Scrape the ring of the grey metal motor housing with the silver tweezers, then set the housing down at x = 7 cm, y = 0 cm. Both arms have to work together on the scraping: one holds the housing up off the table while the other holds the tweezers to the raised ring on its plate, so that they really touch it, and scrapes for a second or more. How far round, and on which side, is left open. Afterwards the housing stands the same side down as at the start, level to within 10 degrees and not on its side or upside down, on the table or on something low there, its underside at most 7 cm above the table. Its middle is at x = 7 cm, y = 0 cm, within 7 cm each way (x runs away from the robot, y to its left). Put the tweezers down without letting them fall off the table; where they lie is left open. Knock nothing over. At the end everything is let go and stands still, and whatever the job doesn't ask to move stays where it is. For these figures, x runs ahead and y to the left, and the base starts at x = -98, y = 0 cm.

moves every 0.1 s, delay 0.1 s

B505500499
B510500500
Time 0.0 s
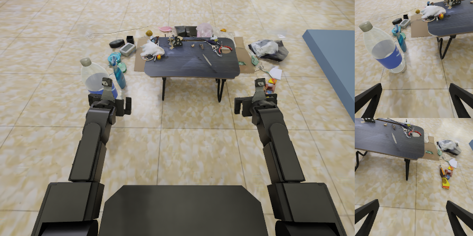C560 R574629348509553585598483501099e580606231 L437629348491553584599517500099e431606231

B515500500
B519500500
B520500500
B521500500
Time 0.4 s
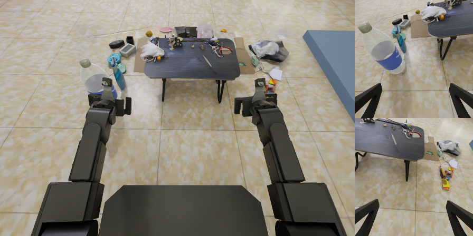C560 R574629348509553585598483501099e580606230 L437629348491553584599517500099e431606231

B521500500
B521500500
B521500500
B521500500
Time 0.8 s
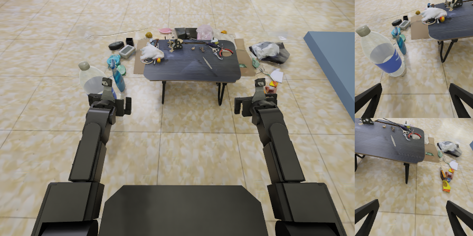C560 R574629348509553585598483501099e580606230 L437629348491553584599517500099e431606231

B520500500
B520500500
B520500500
B520500500
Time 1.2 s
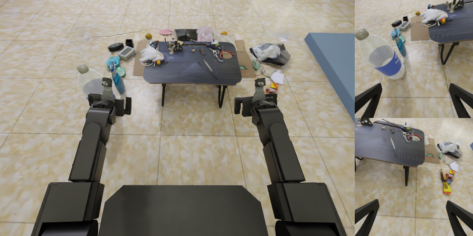C560 R574629348509553585598483501099e580606230 L437629348491553584599517500099e431606231

B521500500
B521500500
B521500500
B521500500
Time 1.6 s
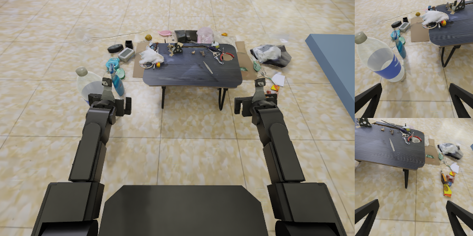C560 R574629348509553585598483501099e580606230 L437629348491553584599517500099e431606231

B521500500
B521500500
B520500500
B520500500
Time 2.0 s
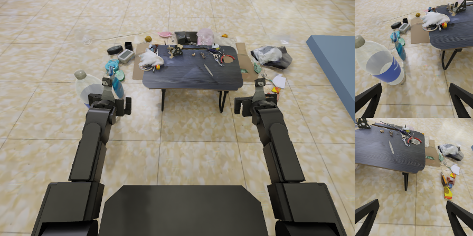C560 R574629348509553585598483501099e580606230 L437629348491553584599517500099e431606231

B520500500
B520500500
B521500500
B521500500
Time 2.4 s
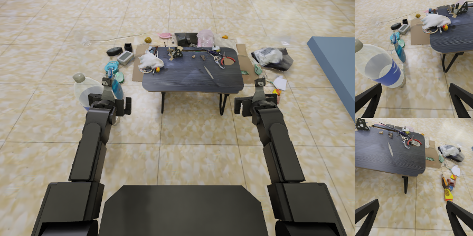C560 R574629348509553585598483501099e580606230 L437629348491553584599517500099e431606231

B521500500
B521500500
B521500500
B521500500
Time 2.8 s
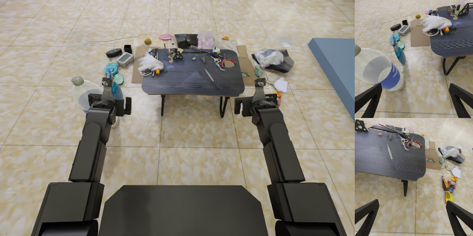C560 R574629348509553585598483501099e580606230 L437629348491553584599517500099e431606231

B521500500
B520500500
B520500500
B520500500
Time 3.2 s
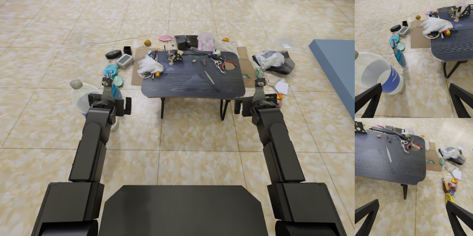C560 R574629348509553585598483501099e580606230 L437629348491553584599517500099e431606231

B520500500
B521500500
B521500500
B521500500
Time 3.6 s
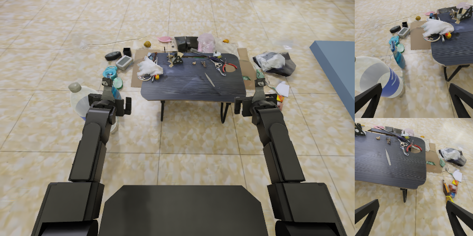C560 R574628348509553585598483501099e580606230 L437629348491553584599517500099e431606231

B521500500
B521500500
B520500500
B520500500
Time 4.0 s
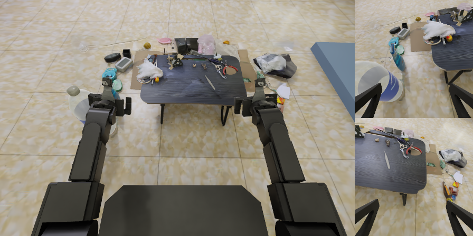C560 R574628348509553585598483501099e580606230 L437629348491553584599517500099e431606231

B520500500
B521500499
B521500500
B521500500
